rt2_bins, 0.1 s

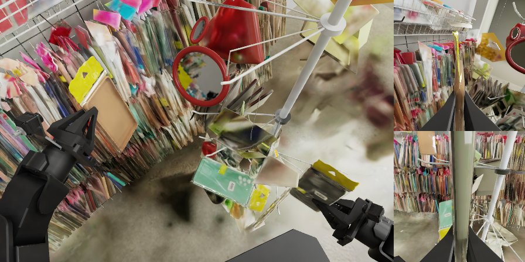R 222 -162 713, 87 47 -13, 47 -88 0, 10. L 518 230 901, 70 -71 -4, -69 -69 21, 10. Camera 186 153 1380, 41 -17 -90, -39 -92 0

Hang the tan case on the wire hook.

0 128 128 128 128 128 128 255 140 131 138 122 137 130 255
